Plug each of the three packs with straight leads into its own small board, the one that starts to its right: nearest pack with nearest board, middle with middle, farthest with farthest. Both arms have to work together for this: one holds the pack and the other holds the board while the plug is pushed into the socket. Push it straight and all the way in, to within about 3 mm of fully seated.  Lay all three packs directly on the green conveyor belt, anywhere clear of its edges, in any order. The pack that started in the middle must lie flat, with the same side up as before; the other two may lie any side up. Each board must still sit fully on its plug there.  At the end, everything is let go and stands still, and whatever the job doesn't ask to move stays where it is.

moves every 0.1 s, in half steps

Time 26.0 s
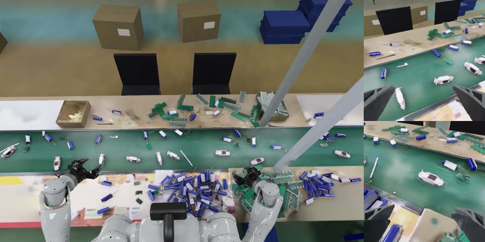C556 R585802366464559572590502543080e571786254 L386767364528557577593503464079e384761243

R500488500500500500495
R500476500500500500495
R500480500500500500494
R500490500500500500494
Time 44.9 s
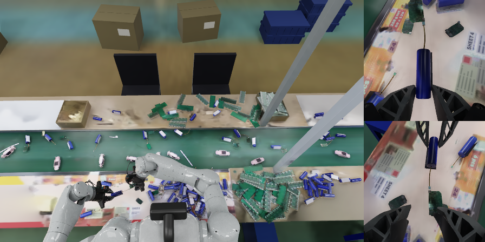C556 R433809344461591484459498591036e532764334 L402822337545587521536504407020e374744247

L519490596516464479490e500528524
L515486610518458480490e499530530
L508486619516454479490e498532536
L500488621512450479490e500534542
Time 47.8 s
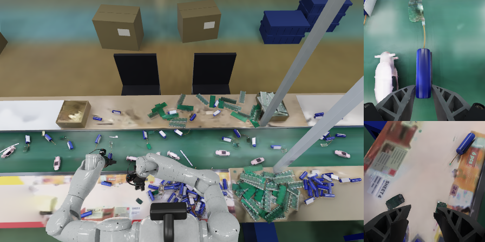C556 R433811345460590485462498592036e533765334 L383829391500590544600501498020e375754285

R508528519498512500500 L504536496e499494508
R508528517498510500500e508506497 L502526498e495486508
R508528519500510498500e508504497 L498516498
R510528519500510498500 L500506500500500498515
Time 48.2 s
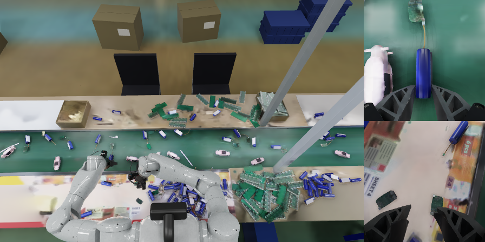C556 R434816349459591488468498595036e534766333 L383834390501590543600500498020e374753286

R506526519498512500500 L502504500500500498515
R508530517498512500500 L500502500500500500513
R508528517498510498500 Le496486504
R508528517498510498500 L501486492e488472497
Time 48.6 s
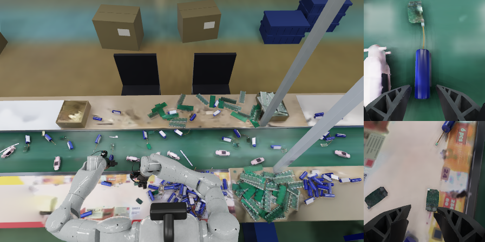C556 R436821353459591490475499597036e535769331 L383834390501590543600500498033e374752286

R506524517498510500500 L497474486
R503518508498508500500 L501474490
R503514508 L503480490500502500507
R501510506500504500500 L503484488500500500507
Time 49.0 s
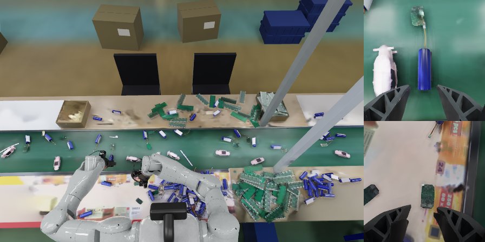C556 R437824355459591492479499598036e535770330 L383829388501590543600501498037e372748284

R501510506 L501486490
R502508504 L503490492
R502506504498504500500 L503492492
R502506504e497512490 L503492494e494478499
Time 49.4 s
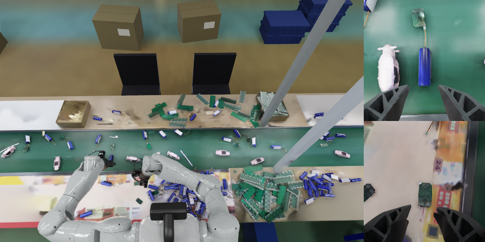C556 R437825356459591493481499598036e535771329 L383826387501590544600500498040e371746283

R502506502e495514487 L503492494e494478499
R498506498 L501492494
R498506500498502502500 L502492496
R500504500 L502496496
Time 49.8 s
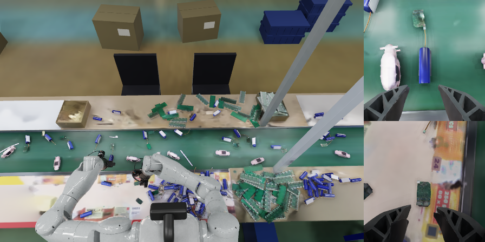C556 R437826357458591493482500598036e534772328 L383825386500590544600501498040e370743283

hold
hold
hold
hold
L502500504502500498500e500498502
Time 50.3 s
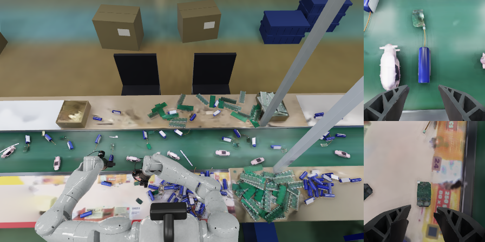C556 R437826357458591492482500598036e534773328 L383825386501590544600500498040e370742283

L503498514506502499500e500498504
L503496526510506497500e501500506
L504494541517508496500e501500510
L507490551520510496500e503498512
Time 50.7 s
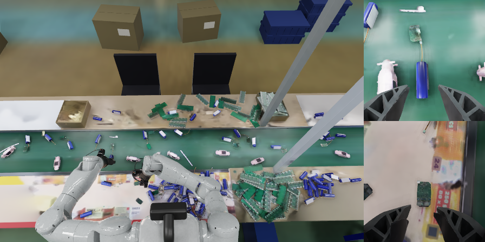C556 R437826357458591492482500598036e534773328 L384823392505585552600499493040e370742284

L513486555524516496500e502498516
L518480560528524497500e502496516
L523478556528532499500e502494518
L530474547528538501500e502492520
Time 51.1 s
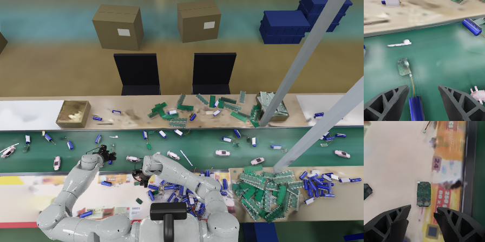C556 R437826357458591492482500598036e534773328 L389818404519572567596500473040e371741287

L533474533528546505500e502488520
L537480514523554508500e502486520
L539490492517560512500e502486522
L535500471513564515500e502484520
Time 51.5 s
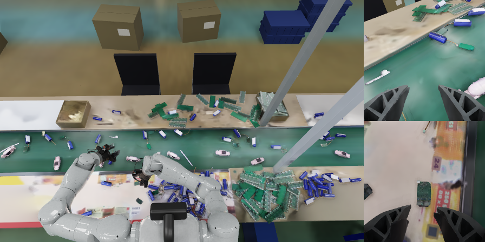C556 R437826357458591492482500598036e534773328 L398814405543563565577513437040e371738291

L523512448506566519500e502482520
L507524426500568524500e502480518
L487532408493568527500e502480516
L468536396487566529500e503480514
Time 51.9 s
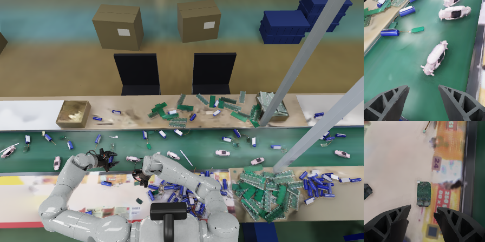C556 R437826357458591492482500598036e534773328 L399819388558572538533521408040e371734294

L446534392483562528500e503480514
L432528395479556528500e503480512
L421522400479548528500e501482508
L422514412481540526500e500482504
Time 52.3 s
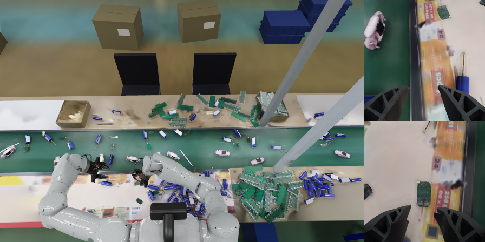C556 R437826357458591492482500598036e534773328 L386825366550586504491510401040e372731296

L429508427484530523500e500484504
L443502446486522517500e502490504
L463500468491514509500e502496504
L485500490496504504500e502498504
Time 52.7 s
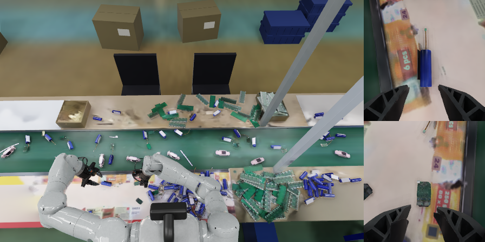C556 R437826357458591492482500598036e534773328 L376825357542590491477501403040e372729297

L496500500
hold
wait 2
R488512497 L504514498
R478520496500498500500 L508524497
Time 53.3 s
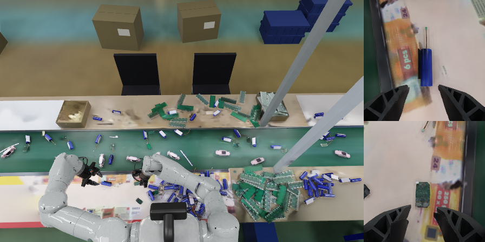C556 R436828357458591493482500598036e533773327 L376827357541591491477500403040e372729297

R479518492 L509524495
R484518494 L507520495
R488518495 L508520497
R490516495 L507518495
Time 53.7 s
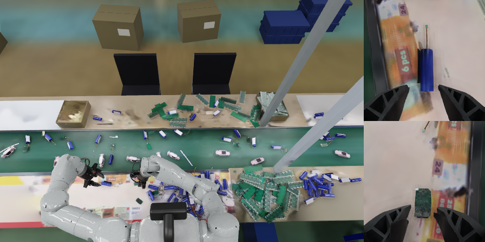C556 R433831356458590492482500598036e530774326 L378830357541591491477500403040e372730298

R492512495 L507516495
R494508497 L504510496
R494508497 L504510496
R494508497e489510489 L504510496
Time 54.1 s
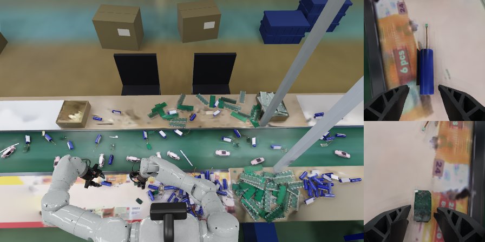C556 R433833356458591493482500598036e529774325 L378832357541591491477500403040e373731299

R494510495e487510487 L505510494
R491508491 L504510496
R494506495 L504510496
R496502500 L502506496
